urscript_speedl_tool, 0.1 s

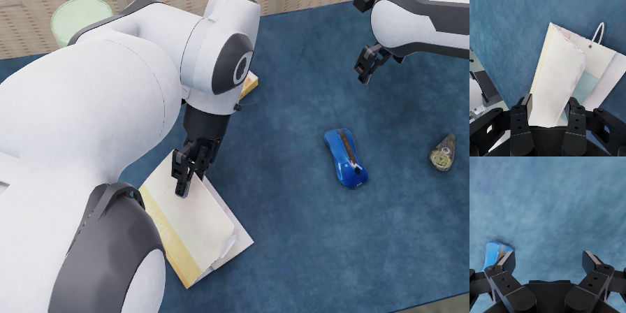R 286 736 572, -1 100 0, 82 1 58, 85. L -80 764 341, -26 79 -56, 44 61 66, 42. Camera 859, 0 89 46, 100 0 0

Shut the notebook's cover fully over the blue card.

speedl(in_tool([0.000, 0.000, 0.000, 0.00, 0.00, 0.00]), a=5) # right
rq_move(0) # right
speedl(in_tool([-0.032, 0.114, 0.038, 0.43, 0.03, -0.30]), a=5) # left
rq_move(129) # left
